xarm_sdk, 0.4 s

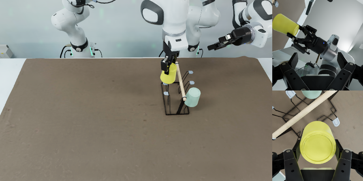R 472 152 254, 6 9 -99, 81 -58 0, 62. L 445 325 375, 32 -95 -7, 47 10 88, 87. Camera 1057 -29 880, -59 2 -81, 2 100 1
right.set_servo_cartesian([472.3, 151.7, 254.0, -179.9, -6.1, 54.5])
right.set_gripper_position(603)
left.set_servo_cartesian([445.0, 325.4, 375.1, 94.3, 28.4, 20.7])
left.set_gripper_position(845)

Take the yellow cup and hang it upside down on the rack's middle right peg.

right.set_servo_cartesian([474.2, 155.5, 251.0, -180.0, -5.9, 54.1])
right.set_gripper_position(215)
left.set_servo_cartesian([443.9, 325.2, 376.0, 94.1, 28.3, 20.8])
left.set_gripper_position(850)
